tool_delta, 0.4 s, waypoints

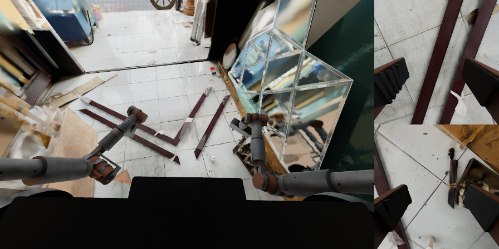R 378 815 455, 21 95 23, 74 0 -67, 72. L -391 819 461, -30 95 6, 17 -1 98, 69. Base. Camera 972, 0 84 54, 100 0 0

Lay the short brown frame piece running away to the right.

R500500500 L500500500500500500499 B513502523
